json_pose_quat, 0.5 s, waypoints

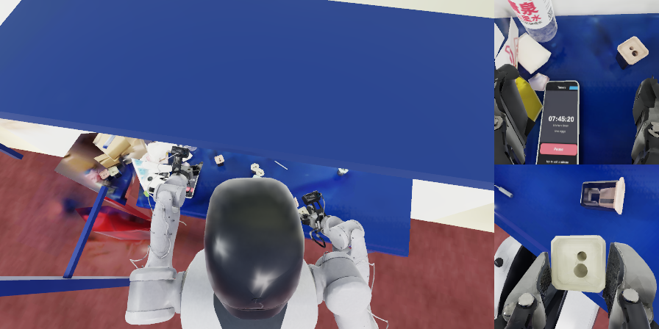R 266 -252 135, 51 40 -76, 34 -91 -24, 45. L 514 230 189, 81 -17 -56, -22 -97 -2, 86. Camera 26 -4 1217, 41 -1 -91, -5 -100 -1
{"right": {"position": [0.266, -0.252, 0.135], "rotation": [0.172, -0.929, -0.129, -0.300], "gripper": 0.045}, "left": {"position": [0.514, 0.230, 0.189], "rotation": [0.044, 0.877, -0.104, 0.466], "gripper": 0.086}}

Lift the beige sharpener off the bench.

{"right": {"position": [0.347, -0.077, 0.162], "rotation": [0.225, -0.890, -0.291, -0.270], "gripper": 0.038}, "left": {"position": [0.433, 0.209, 0.170], "rotation": [0.076, 0.843, -0.154, 0.509], "gripper": 0.062}}
